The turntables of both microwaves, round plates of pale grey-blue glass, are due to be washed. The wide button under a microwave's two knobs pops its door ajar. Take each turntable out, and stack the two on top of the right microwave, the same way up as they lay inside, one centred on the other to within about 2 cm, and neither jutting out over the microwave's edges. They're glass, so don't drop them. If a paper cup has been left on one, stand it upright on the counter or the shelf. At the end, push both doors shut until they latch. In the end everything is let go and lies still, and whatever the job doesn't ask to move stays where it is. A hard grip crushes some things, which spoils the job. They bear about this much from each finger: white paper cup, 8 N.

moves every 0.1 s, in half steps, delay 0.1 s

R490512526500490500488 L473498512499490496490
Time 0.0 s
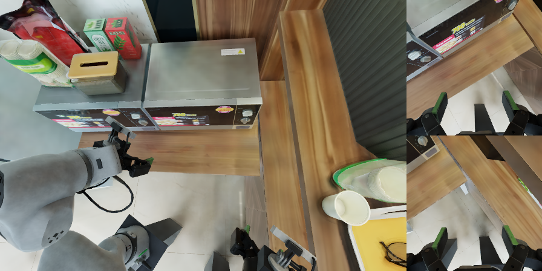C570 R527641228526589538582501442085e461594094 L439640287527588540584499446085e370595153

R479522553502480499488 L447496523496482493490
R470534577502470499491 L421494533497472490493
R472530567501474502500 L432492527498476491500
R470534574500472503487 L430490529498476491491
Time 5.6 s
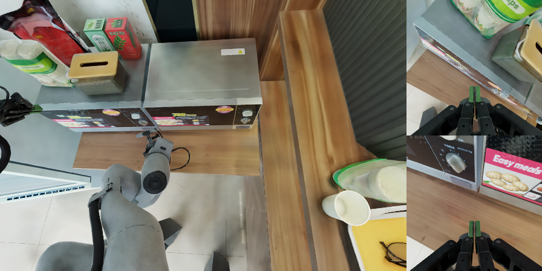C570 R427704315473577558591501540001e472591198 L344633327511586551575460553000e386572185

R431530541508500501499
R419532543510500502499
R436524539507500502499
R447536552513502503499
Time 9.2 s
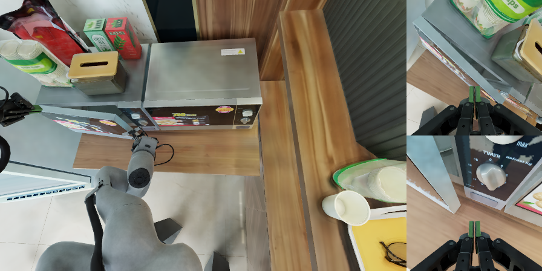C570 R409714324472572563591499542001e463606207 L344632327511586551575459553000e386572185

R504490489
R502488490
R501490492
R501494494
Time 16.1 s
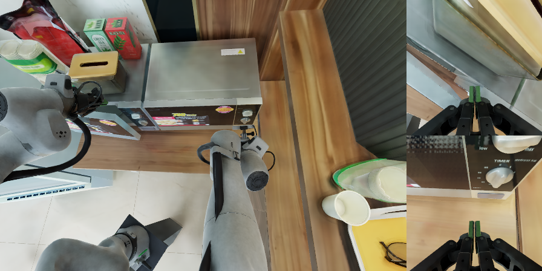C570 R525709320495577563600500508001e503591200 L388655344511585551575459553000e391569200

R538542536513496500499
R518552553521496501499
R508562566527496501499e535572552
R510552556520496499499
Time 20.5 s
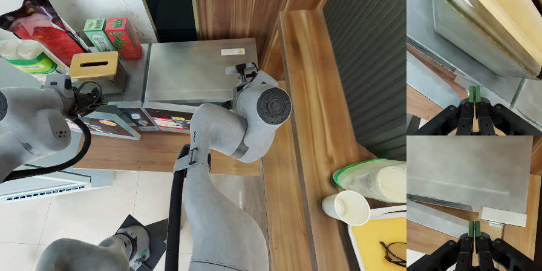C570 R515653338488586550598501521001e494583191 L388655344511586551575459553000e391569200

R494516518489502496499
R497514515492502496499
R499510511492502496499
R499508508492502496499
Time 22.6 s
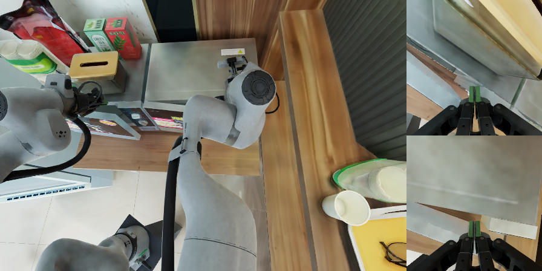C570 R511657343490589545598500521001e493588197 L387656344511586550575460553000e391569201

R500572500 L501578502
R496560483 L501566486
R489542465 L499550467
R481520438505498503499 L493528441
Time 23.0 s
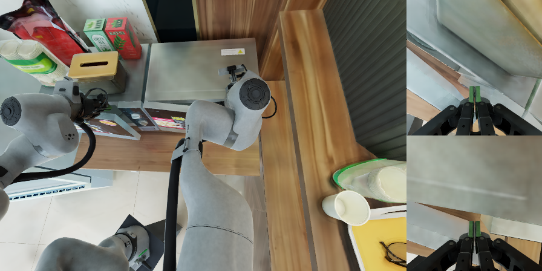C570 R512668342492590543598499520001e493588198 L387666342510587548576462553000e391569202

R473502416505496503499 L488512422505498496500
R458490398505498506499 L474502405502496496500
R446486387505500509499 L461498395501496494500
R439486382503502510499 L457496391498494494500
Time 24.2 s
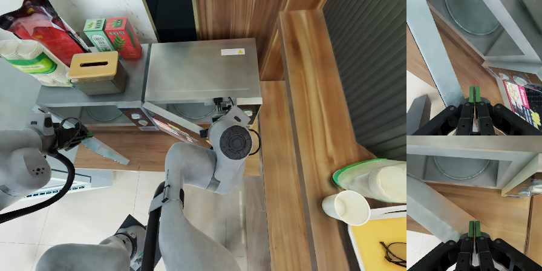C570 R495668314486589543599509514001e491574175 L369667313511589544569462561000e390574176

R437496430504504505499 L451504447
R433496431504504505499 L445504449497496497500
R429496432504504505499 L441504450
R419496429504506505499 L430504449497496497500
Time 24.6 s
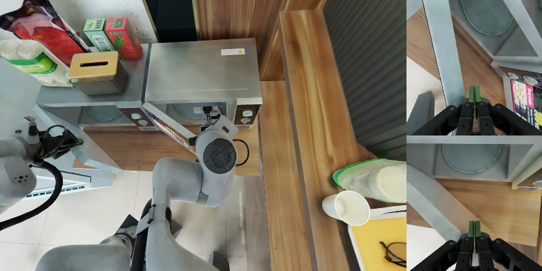C570 R485668307485589542599511511001e490572169 L360667306512590542567462563000e391576172

R432494439504504505499 L441500460
R427494443504504505499 L434496466497496500500
R424494448504504505499 L427496474496496498500
R415496450504506505499 L414496474494496499500
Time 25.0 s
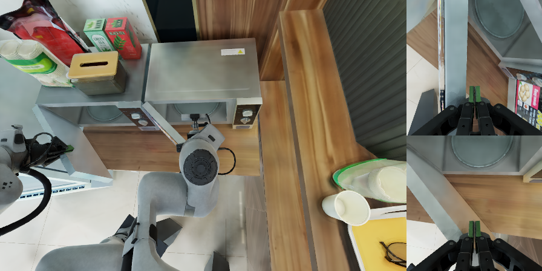C570 R474668301484590542599513509001e490571165 L350668300512590541565461565000e391577170

R430496456504504505499 L428498482
R424496461504504505499 L420502488493496501500
R420496465505506506499 L416504492492496499500
R411496467505506506499 L404504493492496499500
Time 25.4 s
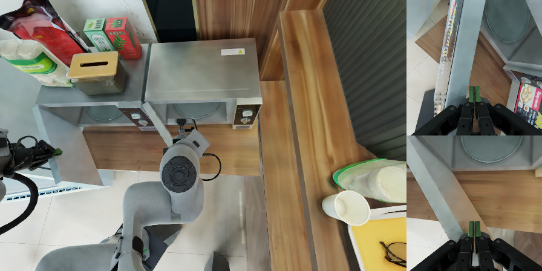C570 R463668298483590541599516506001e489571163 L339667296512591540564462567000e390576172

R432496471504504505499 L425504500494498499500
R427496474502504506499 L423504507493496498500
R424496480502506506499 L422504512493496498500
R426496486502506506499 L426502517495496497500
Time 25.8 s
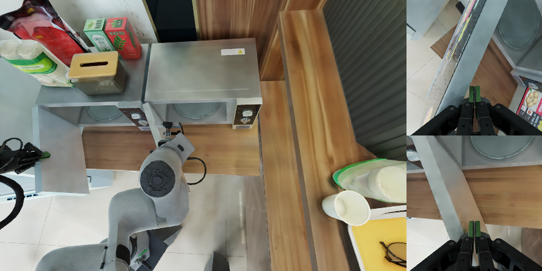C570 R452668296482590541598518503001e487571163 L327667294511592537562464570000e388574178

R414496493504506507499 L417502522495496497500
R406496502504506507499 L409500525492494496500
R420500506504504507499 L425500525495496497500
R432502509502502506499 L439500527494496499500
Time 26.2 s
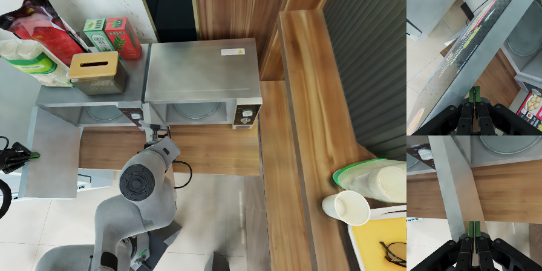C570 R440667295481589541598521499001e485571164 L315667294512593535560465572000e385572186

R445504512 L455502524
R489500512 L503498523
R526498510 L546496522
R538496505 L559492519
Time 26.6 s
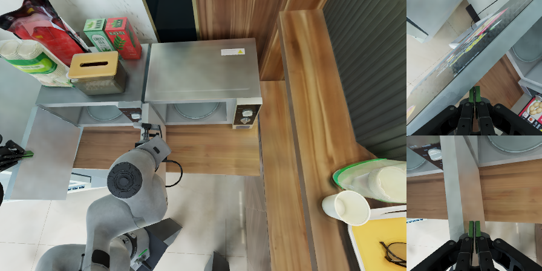C570 R436668296481589541597522498001e484572166 L312667296510594533560468573000e384571192

R560500507504502505514 L578500519502496496514
R573504507504502507509 L586510517500492497511
R585508506502504509505 L598516518502490499508
R565508501504500507500 L574512514503492500500
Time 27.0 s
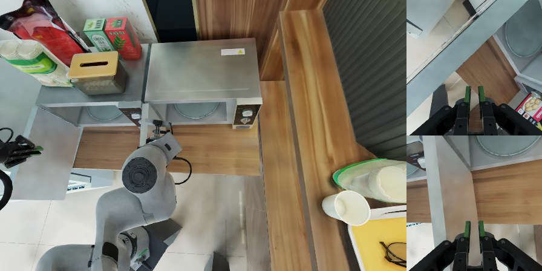C570 R446668299480589541597524494009e485572166 L323668300512594531559468574012e385571191

R557518503503504510521 L567522522504488502520
R550530508503508513521 L563534529504486505521
R555540517503512516518 L569544537502484506518
R564548525504514517530 L575552542501482507530
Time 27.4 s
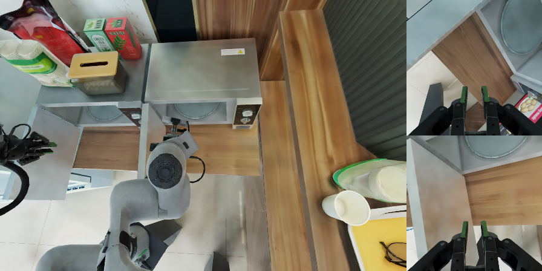C570 R455670301477588541595530488029e487572168 L333672304510595531557469576031e387571190

R568550529504516517521 L575556544499482506521
R568548532504516517520 L571558545499482506521
R564546538504518517532 L565562550501482504532
R560546544504520517523 L561564556503482503523
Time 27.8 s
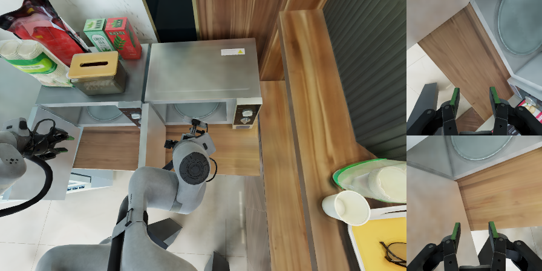C570 R465678305472586542589539478054e487574173 L344679310506595530553471580056e388570194

R558546548503524516516 L561568559503480500516
R542536538503518510508 L546552547503484500507
R533536540503518510511 L533556553507482496511
R526536541503522510511 L524560561512482493512
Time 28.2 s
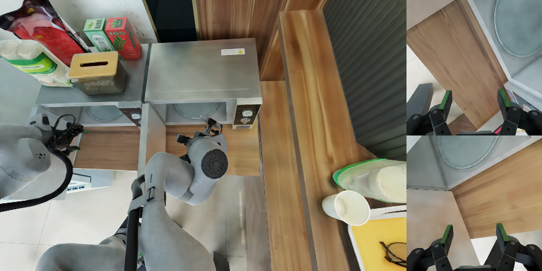C570 R472684310470585544583546468072e488576180 L351687317504595530549471582074e389569204

R527538545503526513508 L519570570514480489509
R522532536502520509500 L508560553511486494500
R519532536500524510504 L489558556512488495500
R512520527501518507500 L480540545509490498500
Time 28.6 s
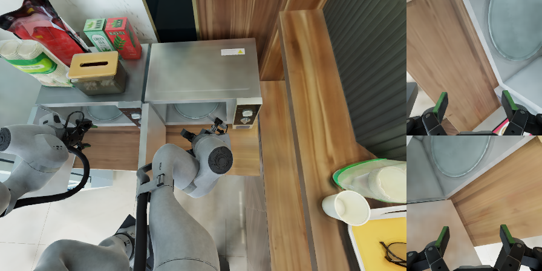C570 R475689315470584545577550459081e488579185 L356695324509593536540463584083e390570215

R510522531499524508500 L473546556513490494500
R509526534498528510500 L468554565515488493500
R510524531499526508500 L472550557513490494500
R507528533499528508500 L468560562513490494500
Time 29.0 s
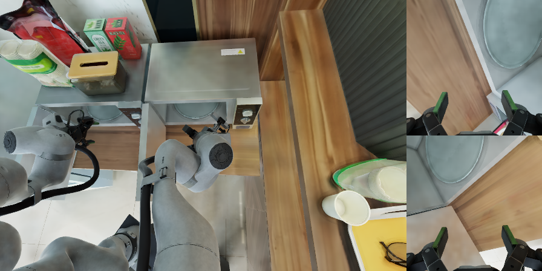C570 R475692319471584546570552451085e487582190 L354700331512589544534455582083e393572227

R504530536499530508500 L466566569515490490500
R499534540498534510500 L463572574518488488500
R498528533498528507500 L463562559514490491500
R498528533498528507500 L466564559509492495500
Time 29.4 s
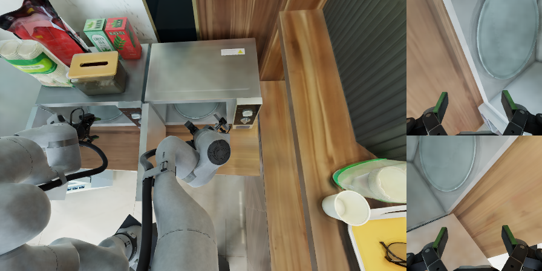C570 R474696323472584547561553441085e486585194 L351707340516584552528446579083e396577241

R498526533498528507500 L474560560507492496500
R501524533498528507500 L480558561506494495500
R501522530498526504500 L482556554505494496500
R503518526500522503500 L480552545503494497500
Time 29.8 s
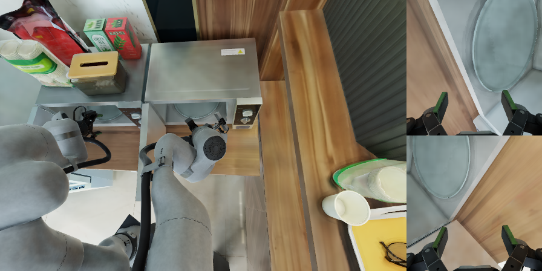C570 R473699327474584547551553432085e484589198 L350713349518582555526442578083e397583251

R505518525500522503500e491520520 L482540528502494499500
R503518523500522503500 L484528515503494500500
R505518522498520501500 L487520506503494500500
R504518520498518501500 L490514500502494499500
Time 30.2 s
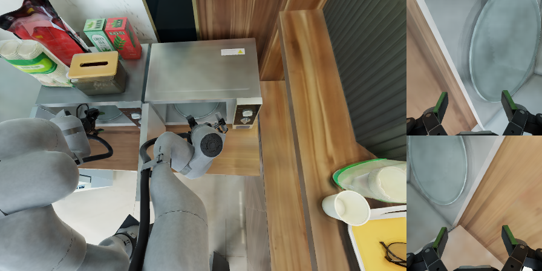C570 R472701330475585547543553427085e483591201 L349716353518582555526442577083e397586257

R504516520498518501500 L490512498502494499500
R504516520498516501500 L490512498502494499500
R505516519498516501500 L492512496
R506512513500512500500 L493510498
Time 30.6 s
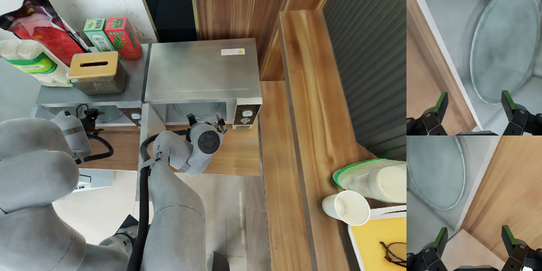C570 R472703333477585547537553423085e481593203 L348717352517581556524441577083e396587257

R506508508502508499500 L496506498
R507504505502506499500
R507502502
R508500501
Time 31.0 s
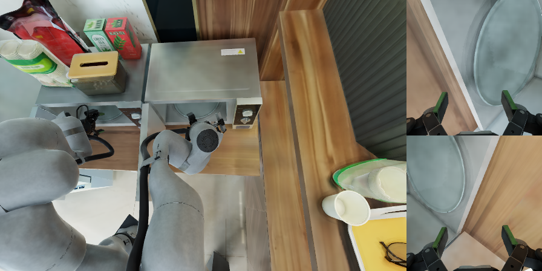C570 R472704334477585547534552422085e481595204 L347718352517581556523441577083e396587258

R507502499
R507502499
R504502499
R503502497
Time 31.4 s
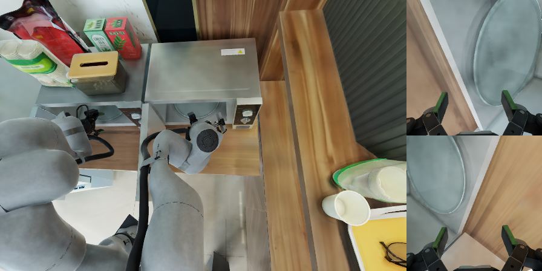C570 R472704334478585548534553422085e480595204 L347718352517581556523441578083e396587258

R502502496
R501500494
R501500494
R501500494
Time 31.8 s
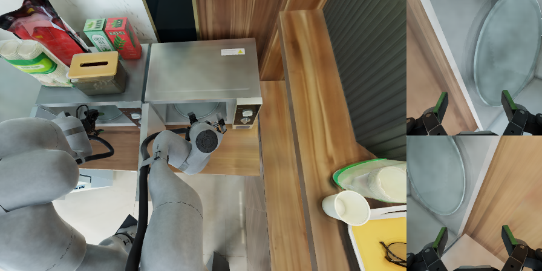C570 R472705334479585548534553422085e480595204 L347718352516581556523441578083e396587258

R501498494
R499498496
R500496497
R500496497
R500496497
R499496498
R499496498
R499496498
R499496498
R499496498
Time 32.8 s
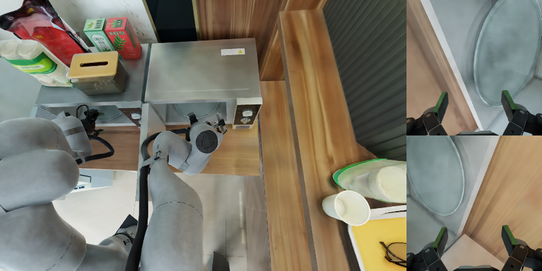C570 R473705334479585548534553422085e480595204 L347718352516581556523441578083e396587258

R499498496
hold
hold
R504512505e494510508
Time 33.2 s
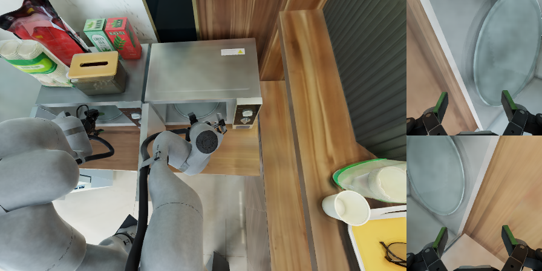C570 R473704334479585548534553422085e480595204 L347718352516581556523441578083e396587258

R515538524497504503500e479536528
R525568549494506502500e452574549
R519588580494504499500e428614570
R497586606500496497500e410644576
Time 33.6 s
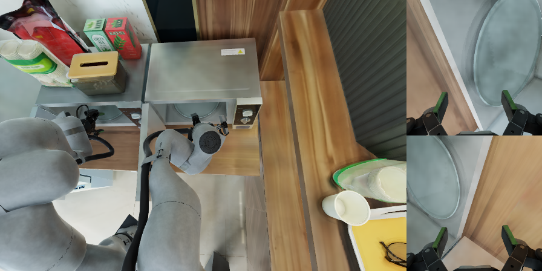C570 R477709335479586547527551418085e475599206 L347718352516581556523441578083e396587258

R467570618506488492500e407652569
R451552605510482490500e422634553
R457538580508482491500e451600538
R473528553505486493500
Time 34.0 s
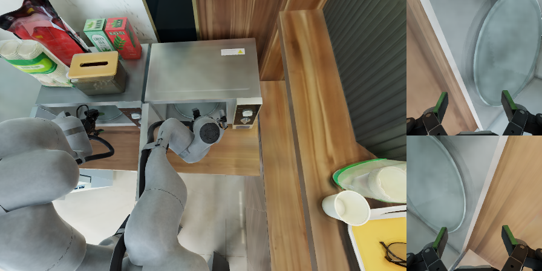C570 R472715346480585548529552420085e465611212 L347718352516581556523441578083e396587258

R491522536502490496500
R500516526500490497500
R501514520502492499500
R498516517502492499500
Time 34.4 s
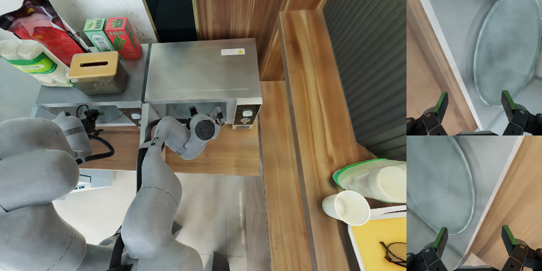C570 R471716349480585549531553421085e463616213 L347718352516581556523441578083e396587258

R497516515502494499500
R499514511
R499508508
R498502504
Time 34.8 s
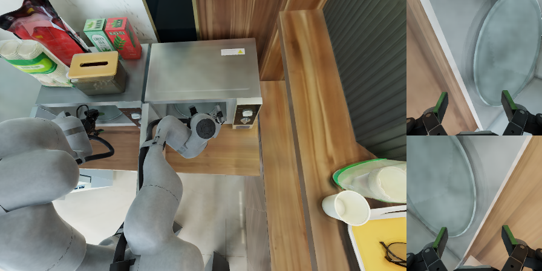C570 R471718350479585549534553422085e463618214 L347718352516581556523441578083e396587258

hold
R499494498
R500496497
R499496496
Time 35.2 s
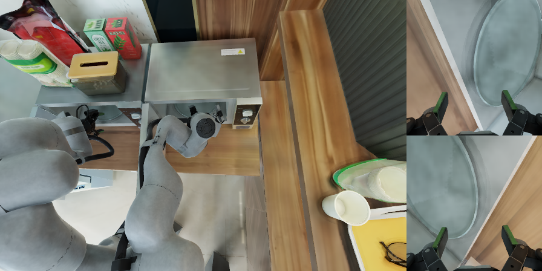C570 R471718351479585549534553422085e463619215 L347718352516581556523441578083e396587258

R501498494
R499498496
R499498496
R499498496
R499498496
R499498496
R499498496
R499498496
R499498496
R499498496
R499498496
R499498496
R499498496
hold
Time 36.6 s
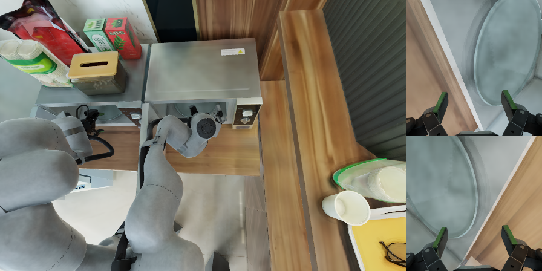C570 R471718351479585549534553422085e463619215 L347718352516581556523441578083e396587257

hold
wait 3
R512518518 L492518522
R521530532 L486530540
R524534535 L484534544
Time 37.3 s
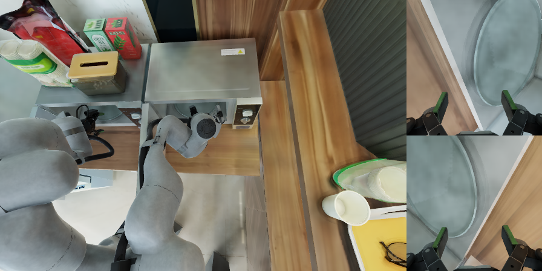C570 R472718350479585549533553422085e464619215 L347718353516581556523441578083e396588258

R524546542 L484548544
R520552543 L488554539
R512548540 L490550532
R504542533 L489544524
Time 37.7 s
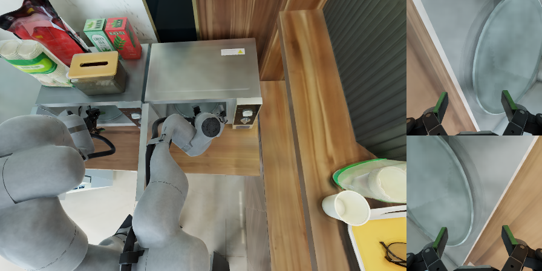C570 R475723353479585548533553422085e466622217 L346722356515582556523442578083e397591262

R500536528 L489536522
R498530523 L491532518
R499528521 L491530515
R501528520 L493530514
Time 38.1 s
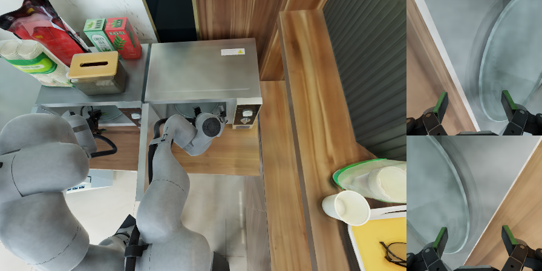C570 R475726353479585548534552422085e466625218 L346726356515582555523443579083e396593264

R502528519 L493530514
R502530519 L494532515
R502530519 L494532515
R504530517 L494528515
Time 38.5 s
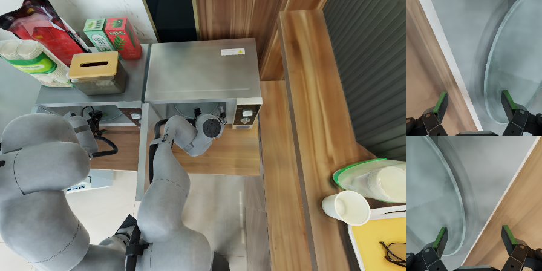C570 R475727353478585547534552421085e467626219 L346727355515582556523442578083e396594265

R504534517 L494528515
R504534517 L494528515
R504532517 L494528515
R507532518 L494526515
